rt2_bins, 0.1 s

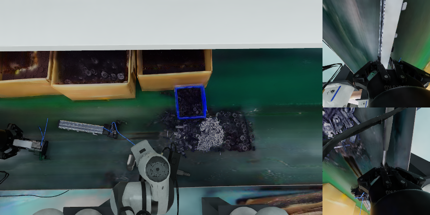R 242 86 17, 4 17 -98, -97 25 0, 11. L 327 578 33, -4 -28 -96, 98 -17 1, 33. Camera 241 17 1059, 22 0 -98, -1 -100 0

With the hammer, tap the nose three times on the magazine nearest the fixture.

0 132 134 145 128 127 128 254 128 128 128 128 128 128 255
